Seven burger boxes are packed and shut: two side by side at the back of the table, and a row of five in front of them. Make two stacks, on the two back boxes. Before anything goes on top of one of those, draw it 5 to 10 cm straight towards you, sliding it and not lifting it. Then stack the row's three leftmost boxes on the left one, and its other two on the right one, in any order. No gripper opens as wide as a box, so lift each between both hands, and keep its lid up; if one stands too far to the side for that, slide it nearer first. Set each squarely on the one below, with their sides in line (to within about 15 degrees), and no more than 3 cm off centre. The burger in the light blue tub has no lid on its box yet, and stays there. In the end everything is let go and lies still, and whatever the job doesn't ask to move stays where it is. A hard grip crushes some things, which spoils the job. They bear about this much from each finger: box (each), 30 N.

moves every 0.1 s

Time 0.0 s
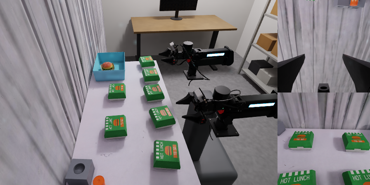C538 R537635519401502490510500400084 L546636393401503485515505401084

R487505496500500497476 L486505502500500497476
R473510492501500494476 L472510505500501494476
R466509491501501494486 L465508506500501494485
R465502492500502497500 L464502505500500497500
R464498492499502497500 L464499504500500498500
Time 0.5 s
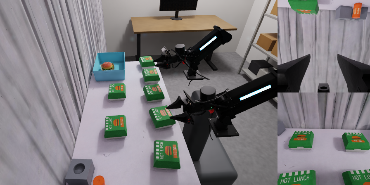C538 R526646515403520489511502401061 L533645395402518487514503401060

R460492491499501499500 L463501505501500497500
R459495490499501498500 L463503505501500496500
R460499489499501497500 L463506506501500495500
R460500489499501496500 L464508506500500494500
R460502490500501495500 L464509506500500493500
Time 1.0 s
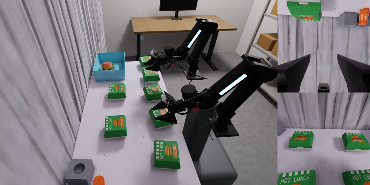C538 R510649510405529490511501401060 L516649398405528488513502401060

R460504490500501494500 L464511505501500492500
R460508490500501493500 L465513506501501491500
R460508490500502493500 L465515506501501491500
R461509490500502493500 L465516507501501491500
R461509490500501492500 L466516507501501491500
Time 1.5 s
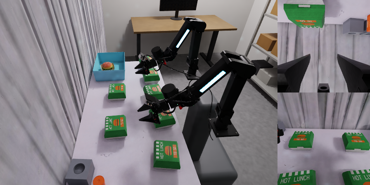C538 R493655505410542491510501401060 L498654400409540489513501401060

R461509490501501492500 L466516508500501490500
R461510489501501492500 L466517508500501490500
R462511489500501492500 L466518508501501490500
R462511490500501492500 L467519507501501490500
R462511490500501492500 L467518507501501490500
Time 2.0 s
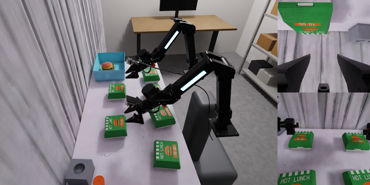C538 R477662500416554492510501400060 L481661403416553490512500401060

R462511489500501492500 L467519508501501489500
R462512489501501491500 L467519508501501489500
R462513489501500491500 L467520508500502489500
R463513489500500491500 L468521508500502489500
R464514490500501491500 L468521508501502489500
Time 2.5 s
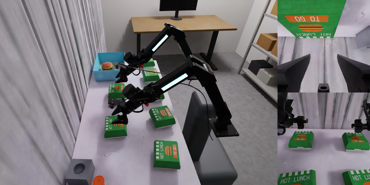C538 R460668495425565493510501400060 L464667405424564491510499401060

R464514490500501491500 L469521508501502489500
R467514491501501492500 L472520508501501489500
R472513492501500493500 L477520506500501490500
R477510493500500494500 L482518506500501491500
R486506496500500496500 L491515504500501494500
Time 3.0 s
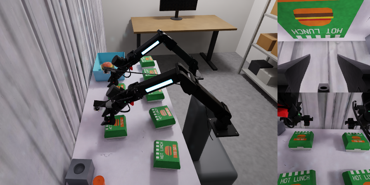C538 R447673491432573494510501400060 L451672407432573492509498400060

R488505497500501497500 L494513504501501495500
R486505497500501498500 L491512504501501496500
R486505497500501498500 L491511504501500496500
R489505497 L494512503500500496500
R490504498500501498500 L495512503500500496500
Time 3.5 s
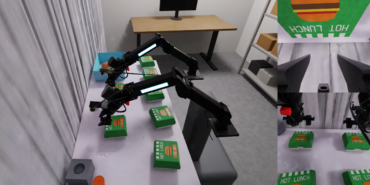C538 R443675489435576495510501400060 L447674408434575493509498400060

R489503497 L494511504500501496500
R490503498500500498500 L495511504501501496500
R490504498 L495512503501501496500
R493504499 L498511503500500497500
R496503500 L501510502
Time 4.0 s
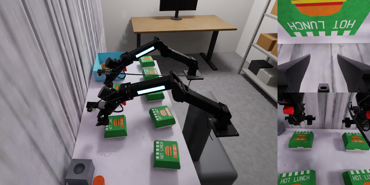C538 R440676489437578495509501400060 L444675409436577494508498400060

R497501500 L501509502
R496500500 L500508502
R496500500 L501508501
R496500500 L501508501
R497500500 L501506501
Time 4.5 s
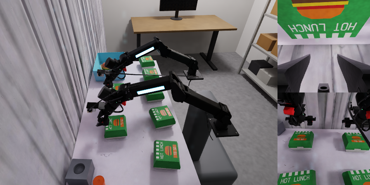C538 R440676488437577495510501400060 L444677409437578494508498400060

L500504501
hold
hold
hold
hold
R498509501 L498509500
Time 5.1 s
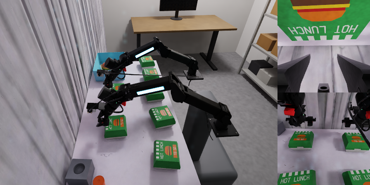C538 R439677488437577495510501400060 L444677409437578494508498400060

R496519501 L496519500500500501500
R498524502500501498500 L498524501500500500500
R501522502500501497500 L501523501500500499500
R516510502500500492500 L516512502501500493500
R530503503500500487500 L530504503501500487500
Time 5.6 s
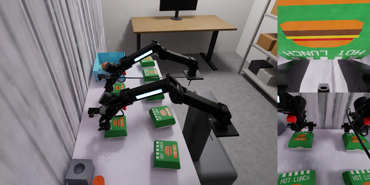C538 R442685489442581495509501400060 L447686410441580494509498400060

R526501503501500489500 L527502502501501488500
R526503502501500488500 L527503502501501488500
R528506502501500487500 L528503501501500488500
R532506502501500486500 L531503502501500487500
R524506501501500490500 L522504501501500490500
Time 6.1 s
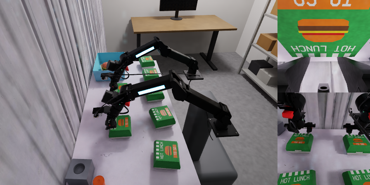C538 R451683490454589496509500400060 L456685410453588495508498400060

R521507500501500491500 L520505502501501491500
R521507500501500491500 L520505502501501491500
R522507500501500491500 L521505502500501491500
R520507500501500491500 L520505501500500492500
R518508499501500492500 L519505502500500492500
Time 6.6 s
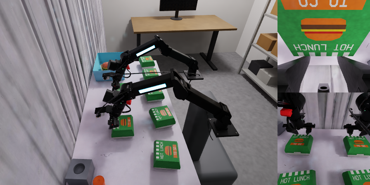C538 R455683491459591497509500400060 L461684411458591495508499400060

R519508500501500492500 L518506501500500492500
R519508499501500492500 L518506501500501492500
R519508500500500491500 L519506501500501491500
R516508500500500493500 L517507501501501492500
R513507499500500494500 L514507501500501494500
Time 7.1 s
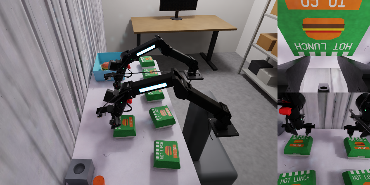C538 R459683491464593497509500400060 L464684411462593496508498400060

R510506500501500496500 L511507501500501495500
R509506500501500496500 L511507501500501495500
R508506500501499496500 L511507501500501495500
R508506499501499496500 L510507501500501495500
R507505499501500497500 L510506501500500495500
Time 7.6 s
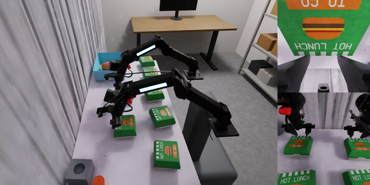C538 R460684491467594497509500400060 L464684411463593496508498400060

R505504499 L508506501500500496500
R502502500 L506506500500500497500
L506506500
L506506500
L505505500
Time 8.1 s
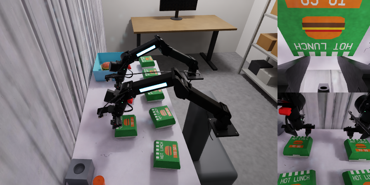C538 R462685491468595498509501400060 L465684411464593496508498400060

L505504500
L504504500
L503503500
L502502500
L502502500
R499485500499500502500 L502488500500500500500
R499471500499500503500 L500473500500500502500
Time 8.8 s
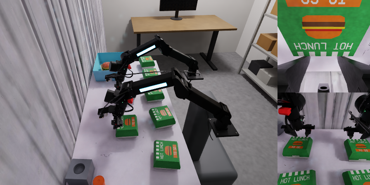C538 R462684491469595498509501400060 L467684411468595496508498400060

R503461497499497505500 L504463499500503505500
R504459494498494507500 L502455499500505510500
R514473487497486508500 L507464498499510513500
R521488481496481508500 L512477498499514514500
R523495478496478508500 L516486497499517513460
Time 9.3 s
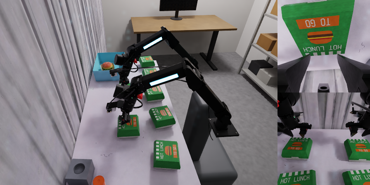C538 R471674487465593489525498403060 L480677412466594500494498400053

R521494477496477508500 L513485498500517515460
R520492479495477509500 L511483497500517516463
R520493479495477509500 L511483498500517515482
R520493479495477509500 L511483498499517515493
R521493478495477509500 L512484498499517515500
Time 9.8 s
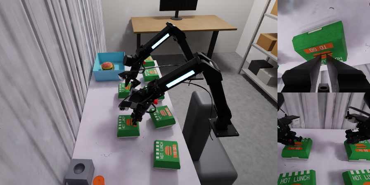C538 R485674479466590471556495417060 L495677411459590511468497405010

R521493479495477508500 L512484499499517515500
R521493479495477508500 L511484499500517514500
R521494480495477508500 L511484499500517514500
R522494479495476508500 L512485498500517514500
R523493479494476508500 L513485498499517515500
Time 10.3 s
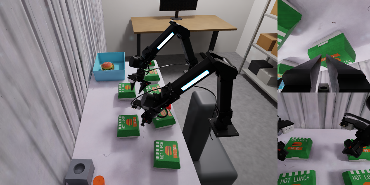C538 R497675471473585455581494441060 L508677411455586523446494416010

R523493479494477508500 L513485499499517515500
R524494480494477508500 L513485499499518515500
R524494480494477508500 L514485499499518514500
R525494479494476508500 L515486498499518514500
R525494479494476508500 L516486499499517514500
